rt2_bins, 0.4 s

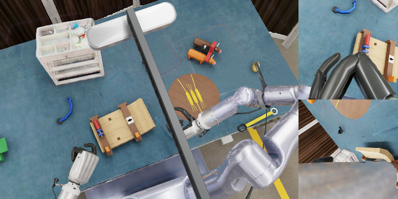R 275 -141 146, 85 11 -52, -49 54 -69, 67, tips -18 88 127, -32 138 145, -31 74 86, -43 74 67, -58 71 57. L 277 200 150, 61 -6 -79, 32 -89 32, 27, tips 20 96 117, 44 114 141, 34 77 77, 47 83 63, 62 81 51. Camera -24 59 1262, 33 -12 -94, -35 -94 0

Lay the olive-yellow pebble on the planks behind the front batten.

0 133 91 127 85 117 165 59 128 128 128 128 128 128 128 128 128 128 128 128 128 128 128 128 128 128 128 128 128 172 128 128 128 128 128 128 128 128 128 128 128 128 128 128 128
